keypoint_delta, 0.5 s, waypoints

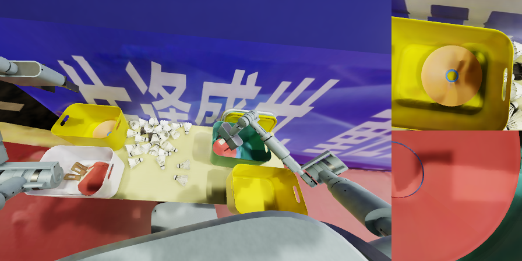R 229 798 404, -8 99 12, -56 -15 82, 88. L -534 416 450, -4 86 51, 100 0 7, 88. Base. Head -11 58. Camera 850, 5 85 53, 100 -6 0

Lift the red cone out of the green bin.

R486525509506495491509509483 L500500500 B500500500
